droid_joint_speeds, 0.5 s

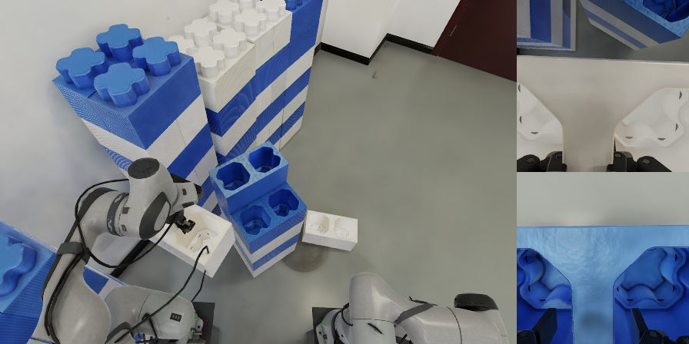R joints -93 85 4 -115 10 199 15, 5 -655 181, 1 2 -100, -88 47 0, 70. L joints -9 -58 0 -155 0 96 15, 249 265 896, 0 0 -100, -42 -91 0, 28. Camera -87 -13 1752, 55 3 -83, 4 -100 -1

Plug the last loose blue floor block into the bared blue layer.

[0.00, 0.01, 0.00, 0.01, 0.01, 0.00, -0.01, 0.21, 0.00, 0.00, 0.00, 0.00, 0.00, 0.00, 0.00, 1.00]
